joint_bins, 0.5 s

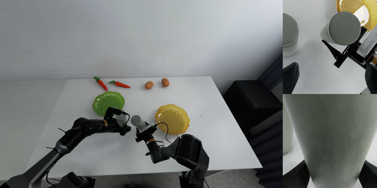R joints 62 106 -27 46 -64 -31, 297 -42 80, 90 32 -30, 41 -85 32, 61. L joints -33 69 -61 -22 50 1, 231 65 231, 33 -54 -77, -50 -79 35, 86. Camera -69 -17 854, 64 -3 -77, -5 -100 0

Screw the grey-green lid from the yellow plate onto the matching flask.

111 134 135 87 129 200 53 128 129 128 128 127 128 222
